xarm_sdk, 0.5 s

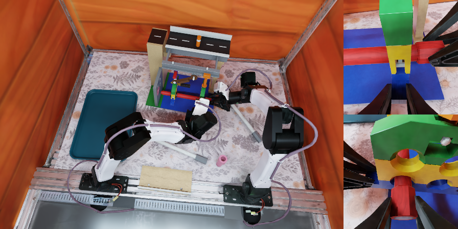R 395 -132 111, 12 86 -49, 99 -11 4, 25. L 353 -82 101, 89 -14 -43, -17 -99 -3, 17. Camera -135 19 940, 47 2 -88, 8 -100 2
right.set_servo_cartesian([395.4, -131.7, 111.0, 175.0, -60.3, 87.9])
right.set_gripper_position(234)
left.set_servo_cartesian([353.2, -82.5, 100.5, -175.8, -64.3, -13.4])
left.set_gripper_position(163)

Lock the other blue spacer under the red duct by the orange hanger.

right.set_servo_cartesian([396.2, -131.7, 92.7, 175.2, -60.4, 87.6])
right.set_gripper_position(0)
left.set_servo_cartesian([355.3, -78.1, 81.7, -173.7, -70.7, -13.8])
left.set_gripper_position(0)
